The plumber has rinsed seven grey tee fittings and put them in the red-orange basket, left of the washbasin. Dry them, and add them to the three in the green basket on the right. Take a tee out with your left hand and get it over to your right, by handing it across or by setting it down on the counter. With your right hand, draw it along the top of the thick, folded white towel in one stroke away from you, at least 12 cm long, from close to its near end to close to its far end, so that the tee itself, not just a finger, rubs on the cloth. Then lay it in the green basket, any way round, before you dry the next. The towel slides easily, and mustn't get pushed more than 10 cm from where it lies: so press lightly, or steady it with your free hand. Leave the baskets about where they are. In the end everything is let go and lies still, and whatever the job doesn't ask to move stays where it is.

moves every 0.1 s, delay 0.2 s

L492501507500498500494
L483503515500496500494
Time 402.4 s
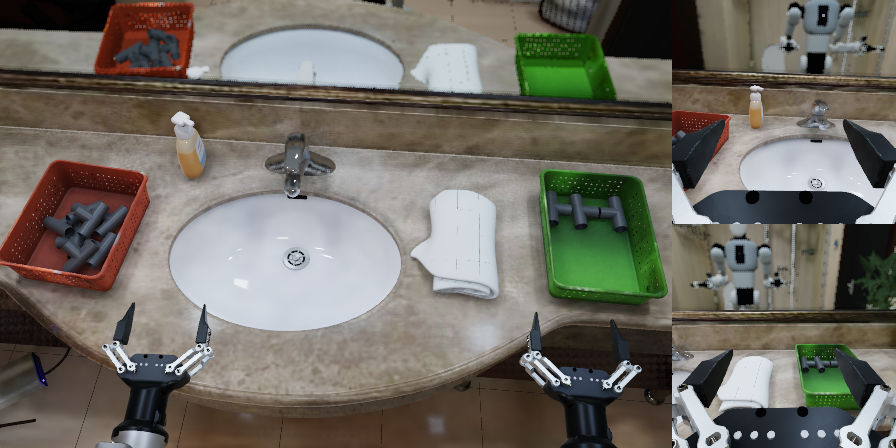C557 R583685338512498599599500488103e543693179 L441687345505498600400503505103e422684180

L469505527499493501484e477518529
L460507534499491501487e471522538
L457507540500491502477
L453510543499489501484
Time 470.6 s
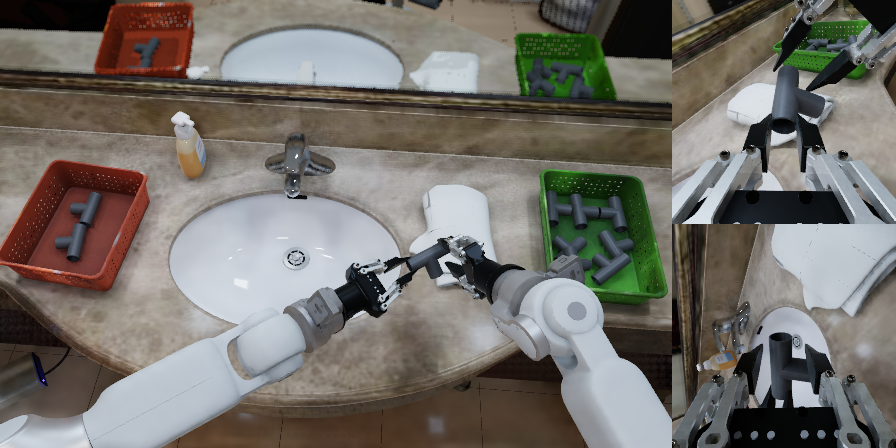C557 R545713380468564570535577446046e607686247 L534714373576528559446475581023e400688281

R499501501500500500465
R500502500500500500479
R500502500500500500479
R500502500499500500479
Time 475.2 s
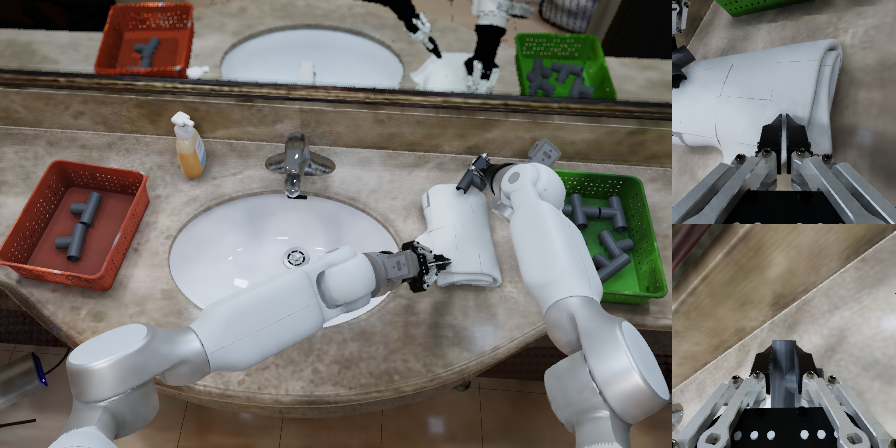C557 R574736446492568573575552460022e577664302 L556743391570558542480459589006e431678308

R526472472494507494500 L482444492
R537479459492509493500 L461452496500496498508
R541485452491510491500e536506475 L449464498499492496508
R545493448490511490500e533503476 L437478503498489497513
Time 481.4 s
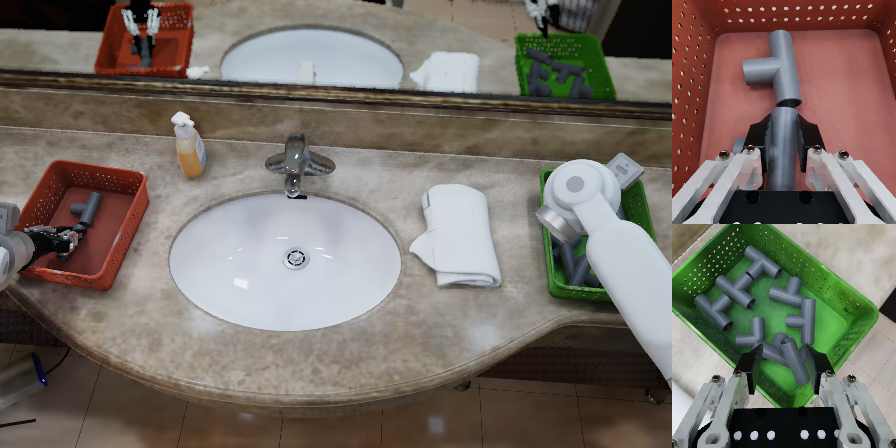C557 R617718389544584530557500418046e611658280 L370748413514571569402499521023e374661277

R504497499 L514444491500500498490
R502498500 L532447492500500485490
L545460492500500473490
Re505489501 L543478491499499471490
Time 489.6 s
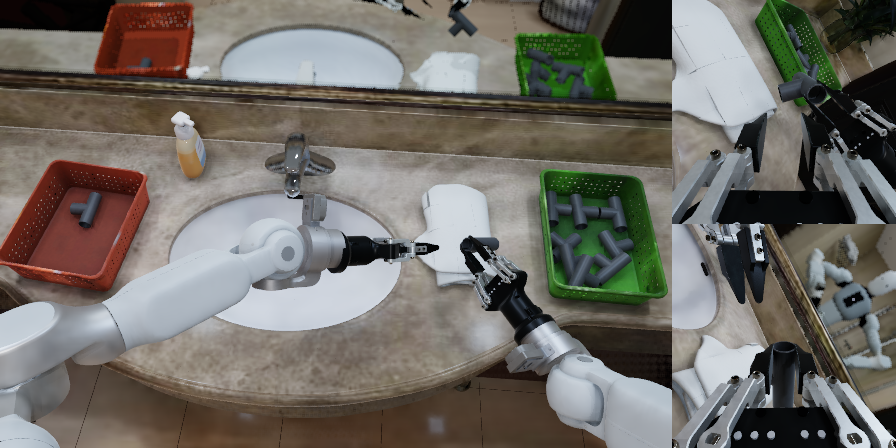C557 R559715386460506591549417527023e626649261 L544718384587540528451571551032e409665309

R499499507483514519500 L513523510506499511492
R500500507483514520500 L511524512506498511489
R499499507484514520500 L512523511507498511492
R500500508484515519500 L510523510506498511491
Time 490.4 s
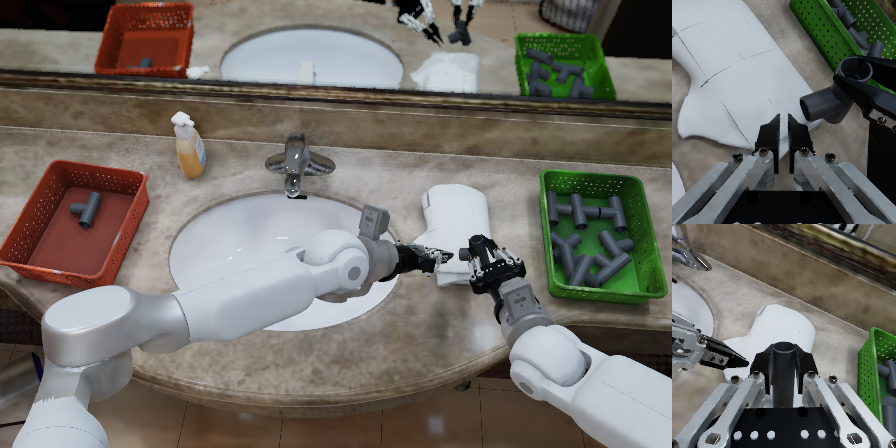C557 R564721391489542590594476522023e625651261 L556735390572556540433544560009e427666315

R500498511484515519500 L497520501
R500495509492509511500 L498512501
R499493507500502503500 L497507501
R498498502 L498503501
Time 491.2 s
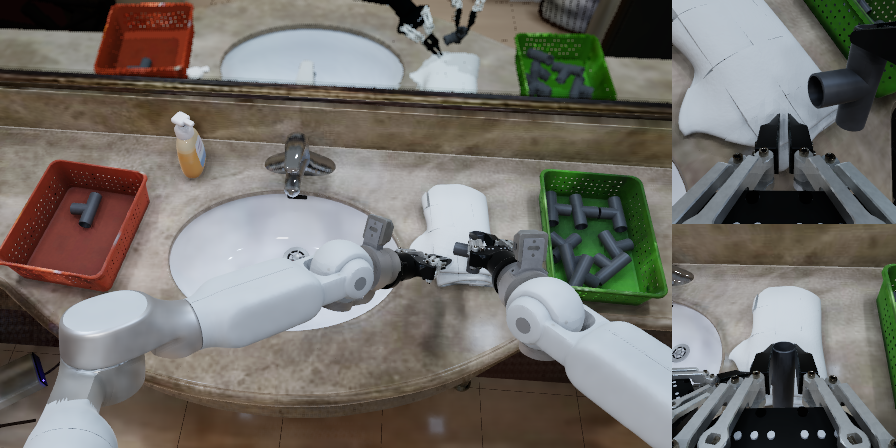C557 R564722394493560580600507504023e623653264 L556742391571557541432541560009e430667315

hold
hold
hold
R501506503493506506500 L500505499
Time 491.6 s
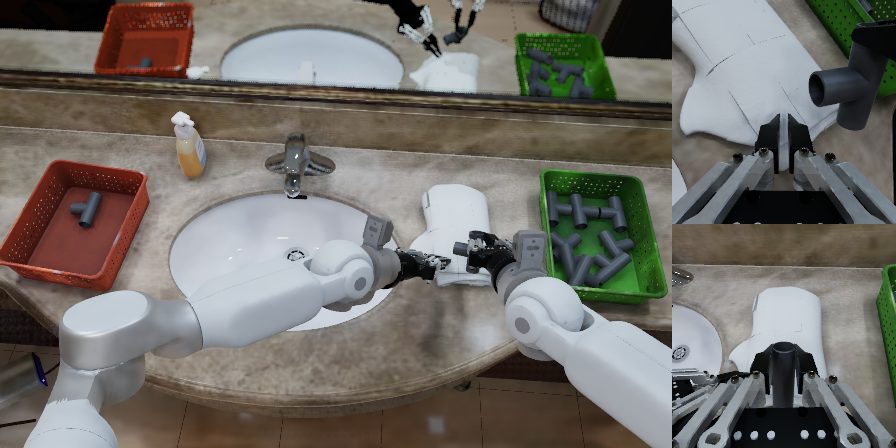C557 R564722394493560580600507503023e622653265 L556742391570558541431541560009e430668314

R503513506487511513500 L500510499
R502514511492507509500 L499511500
R504518511498503503500 L497512499
R502518505 L496510499
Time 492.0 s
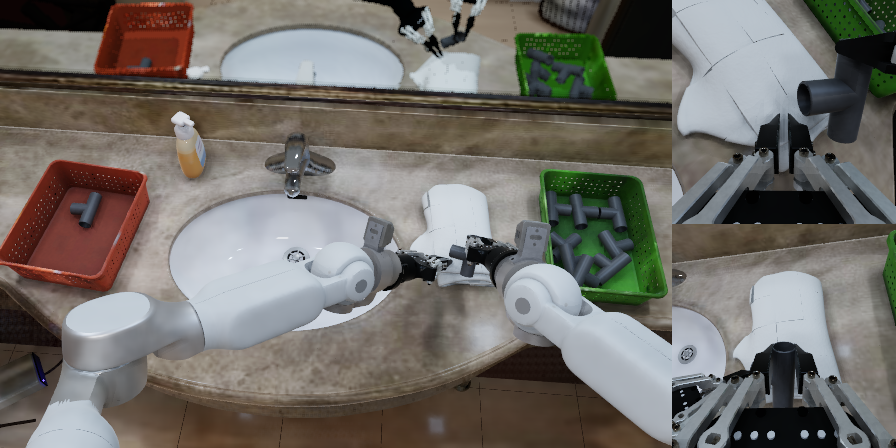C557 R564726395492567574598518494023e621654267 L556743391571557542432541561009e431668314

R501515502 L495509498
R500506519 L495509498
R500503534 L496509498
R501498544e477510525 L496509498
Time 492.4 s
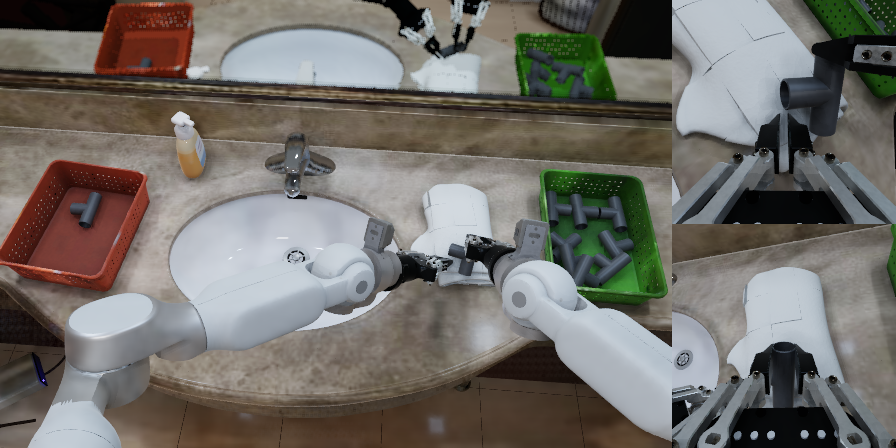C557 R564732399492568573598520492023e617657271 L557743391571556542432541561009e432668314

R502496546e475509526 L495509498
R501497544 L495509498
R501496544 L495509497
R502502544 L495509497
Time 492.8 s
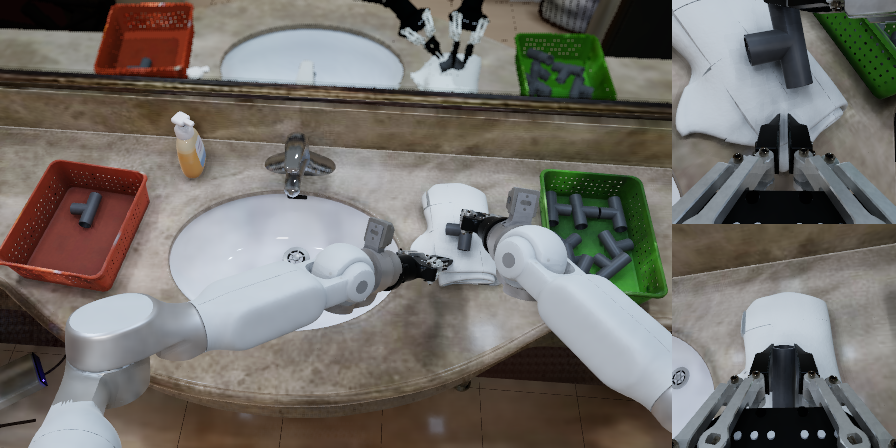C557 R564731414492568573598520493023e610660280 L557743391571556542432541561009e432668314

R501508542 L495509497
R502512540 L495509497
R503510541 L495509497
R503509540 L496508497
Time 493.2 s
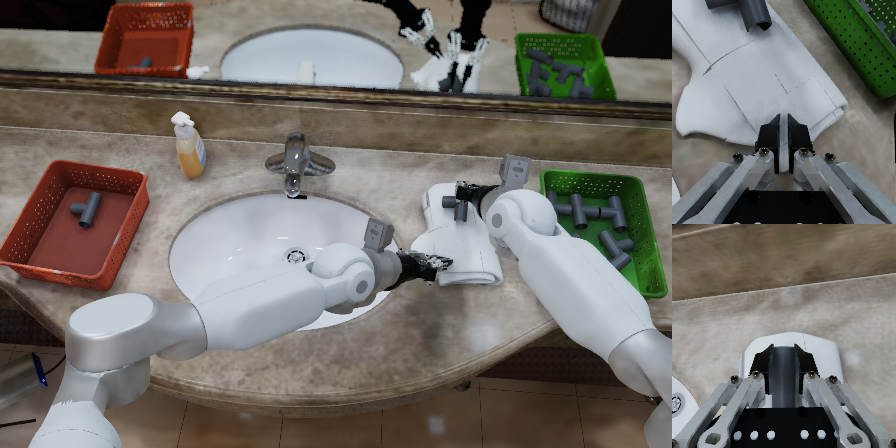C557 R564732431491567574598520493023e597660292 L557743391571556542432541561009e432668314

R503508540 L496508497
R504500526 L497504499
R506492513 L499499500
R505480505 L499488500
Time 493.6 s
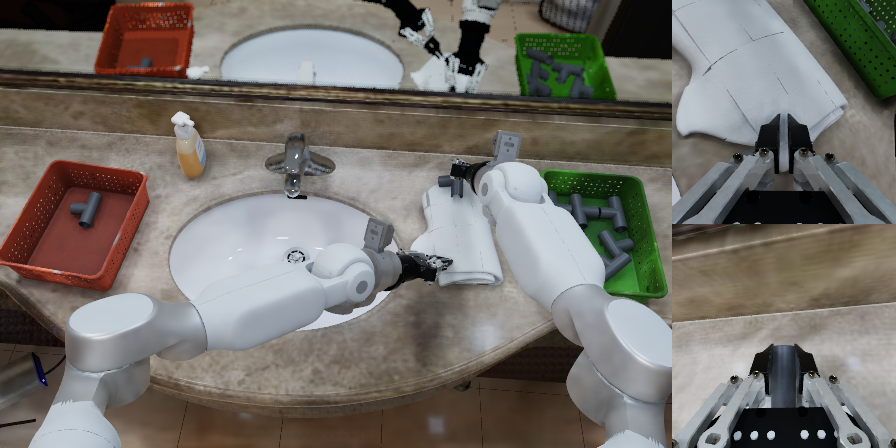C557 R564736447491567573598520493023e580657305 L557743391571556542432541561009e432668314

R502472502 L499478500
R519469490499505501500 L491460496
R538471479498511501500 L483446492
R555481469496515502500 L463453496502497500500e455490490
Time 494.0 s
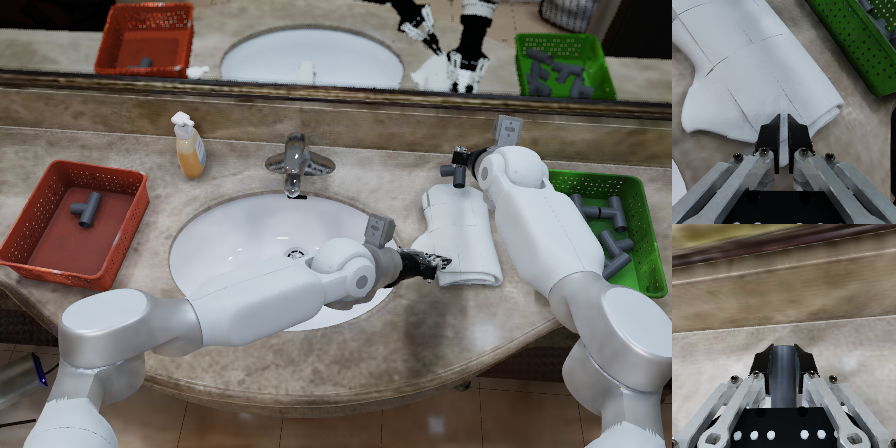C557 R566729448494569573598519490023e581654305 L555739390570559541431540560008e428666315

R558490464495516503500 L449465499502496502500e453494484
R561494462495517503500 L439479502502495503510
R562496462495518503500 L439481506503494502510
R562498463495518503500 L438483505502494503514
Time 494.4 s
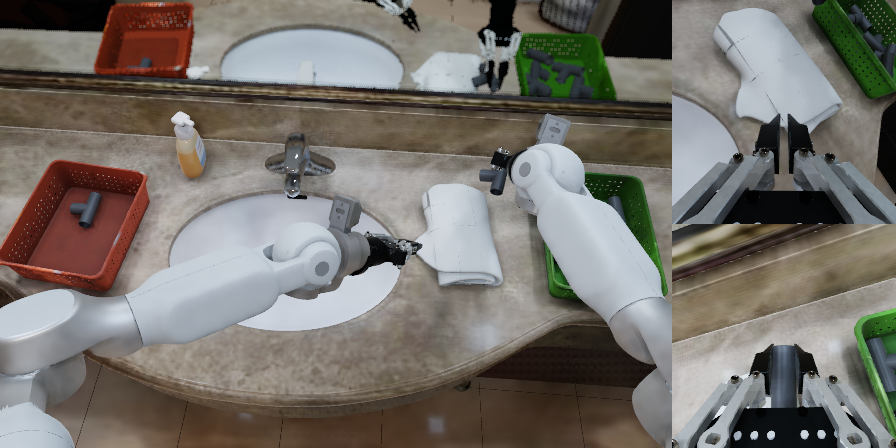C557 R587722435508573568592521467023e598655295 L536725390565560546426537557010e411662311

R563500463494518502500 L437483507502494503509
R564502462494518502500 L437482508503494503511
R563502463495518502500 L436484508503494503507
R561503464495517502500 L436486508503494504509
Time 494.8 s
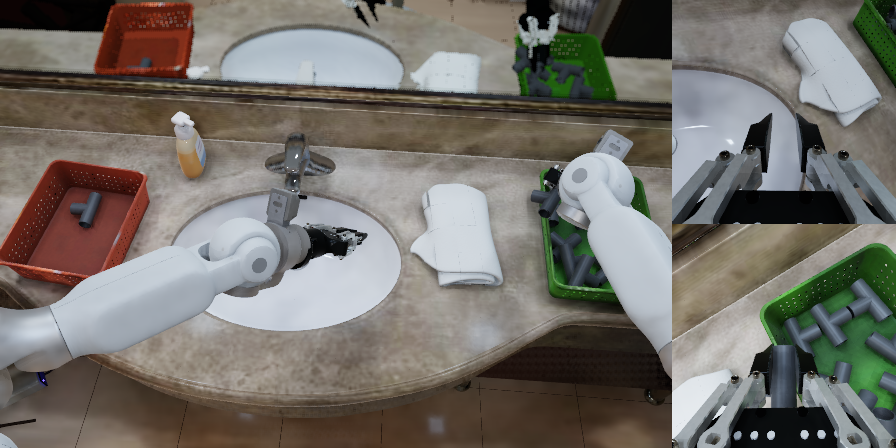C557 R611722418522579558580520443023e608656285 L509721394558562553420531551025e393657303

R558504465495517502500 L436487508503494504506
R546502473496513502500 L436489508502494503508
R534502481497509501500 L435491509502493503505
R518500490499505500500 L434493510503493504506
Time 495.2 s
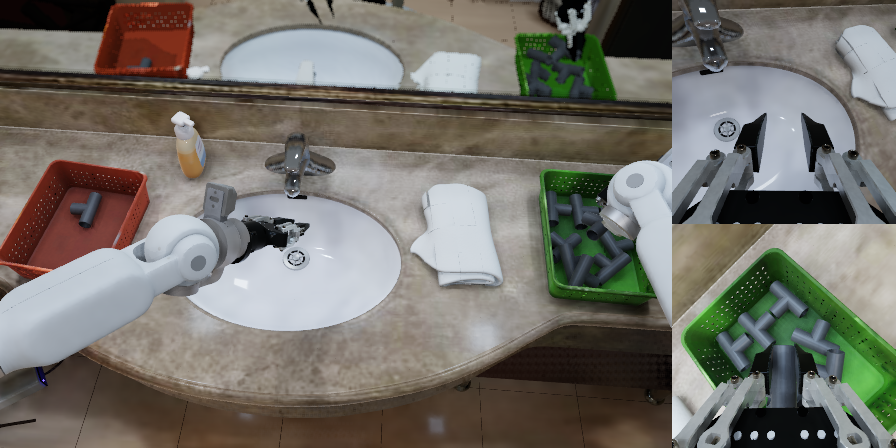C557 R633723404531583545563518425023e613655279 L482718397549564560414525544034e380650294

R507500496 L435494509503494504500
L434497509503493504500
Re503493500 L432499510503493504500e486495476
Re504491500 L432502508502493504500e488496478
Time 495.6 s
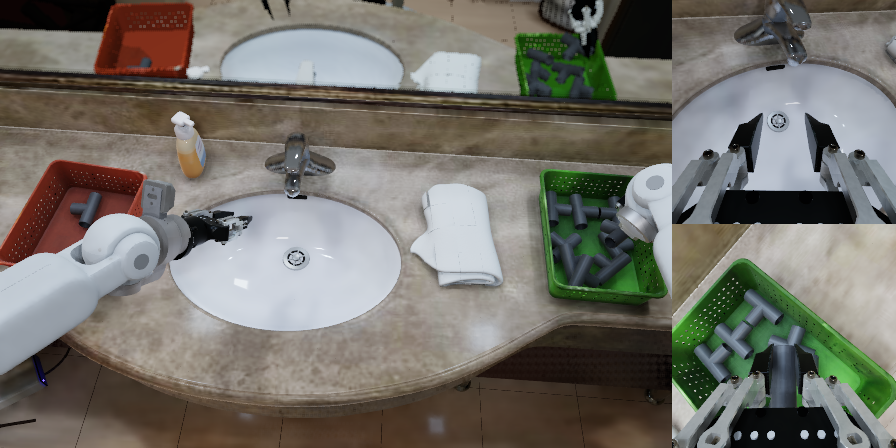C557 R639724400534584542558516421023e615654277 L455717401539565566409518536040e371645284

R503498500 L430503509502493504500
R502498501 L431503510503493504500
R501499501 L430504509503493504500
L431507508502493504500
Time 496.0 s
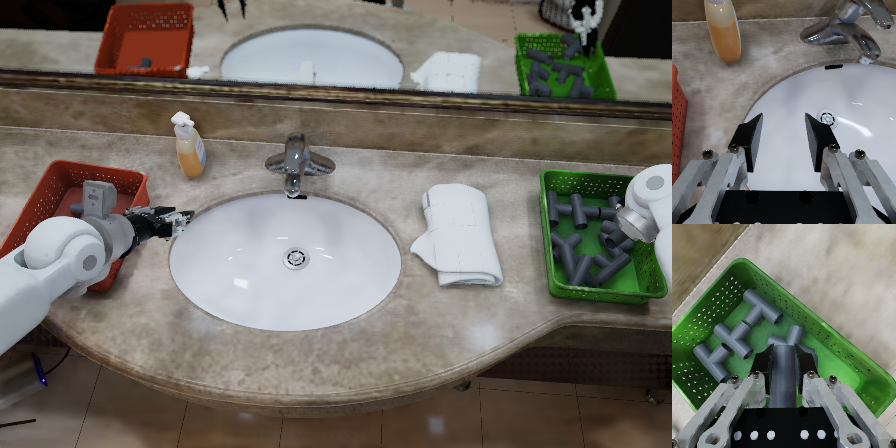C557 R639724400534584542558516420023e616653277 L427719405529564571405512528041e366643276

L430507508502492504500
L433507508502493504500
L436506507502494504500e499506494
Re503493500 L450503506502495503500e500507496
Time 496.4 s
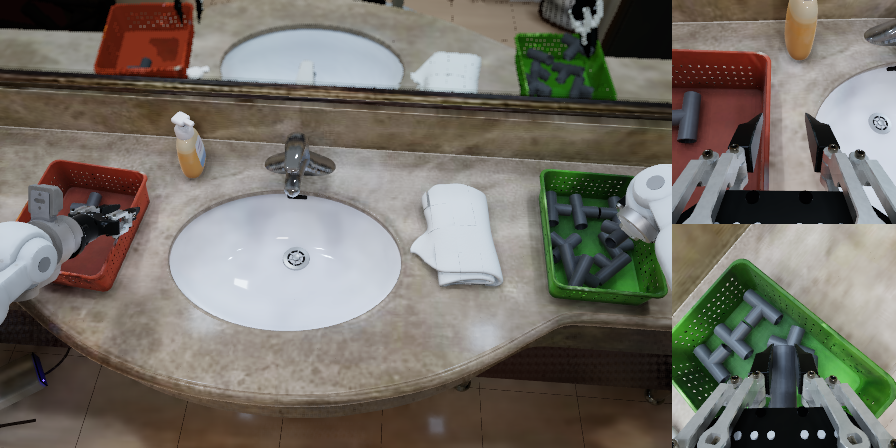C557 R639724400534584542558517420023e616652278 L400722409518564575402505519041e364641272

Re503492500 L464502505501495502500
R503498499 L483499504
R502498500 L495496504
R501499500 L501495504
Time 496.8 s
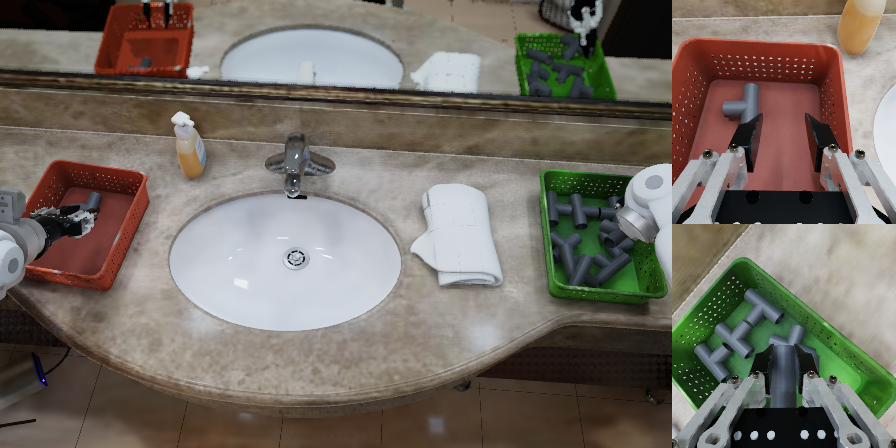C557 R639724400533584542558517420023e616651278 L382725411510564577401501513041e364642270

L501495503
L501495503
L501495503
L501495503
L501495503
L501497502
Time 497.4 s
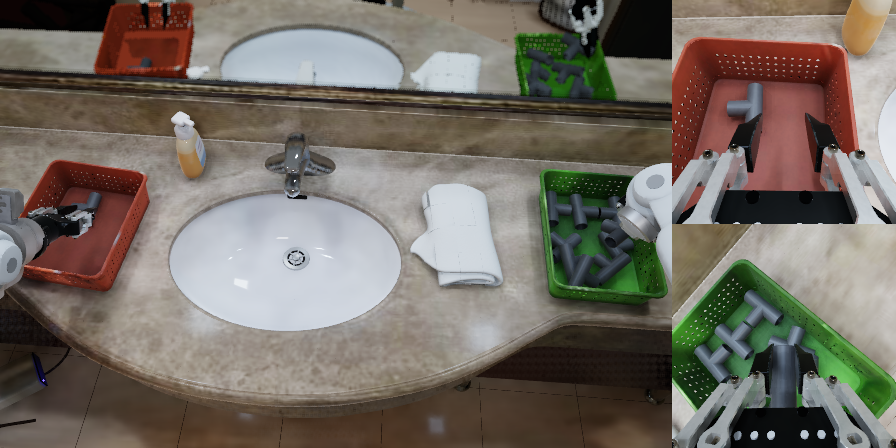C557 R639724400534584542558517420023e616650278 L382725411510563577401501512041e364643270

L501497502
L501498501
L501498501
hold
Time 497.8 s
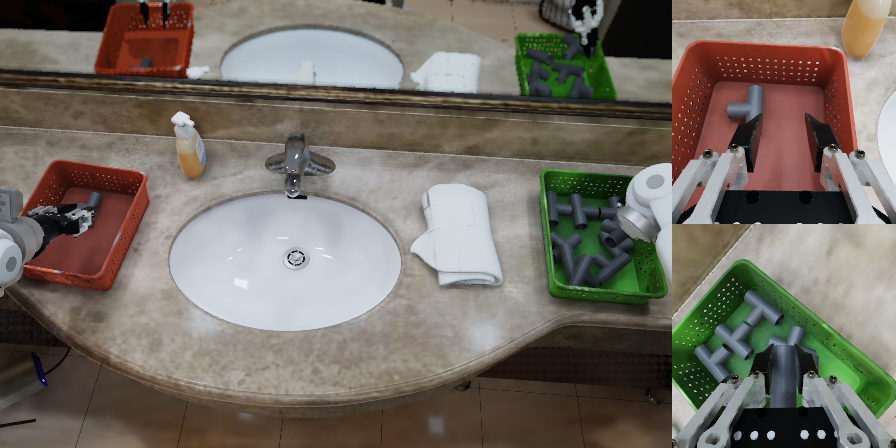C557 R639724400534584542558517420023e616650278 L382725412510563577401501513041e364643270

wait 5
R501511501500500500490 L490503500
R502521502 L480506500501498501500
R501534502 L470521500501496502500
R500540504 L470536499500497502500
R501537502 L481548500
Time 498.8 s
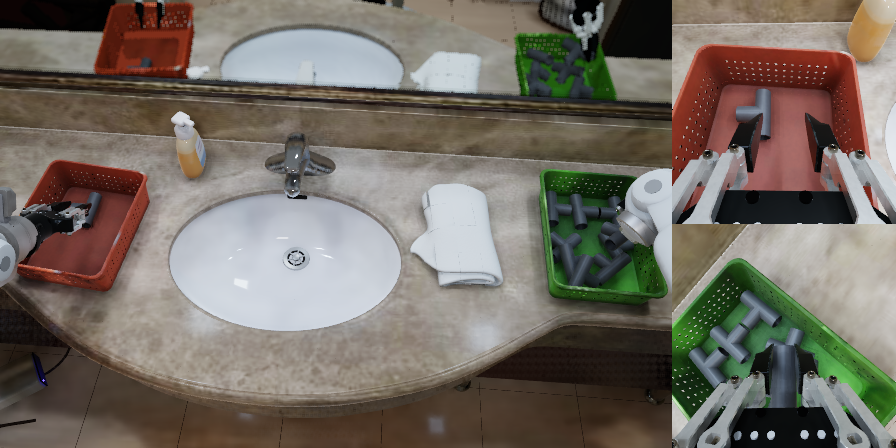C557 R641728401534584543558517420023e615652279 L377725413509561578401500511041e364643271

R501531501 L490549502
R500517501500500500524 L497539506
R498508500499500500524 L495527510
R498502501500500500519 L494515513
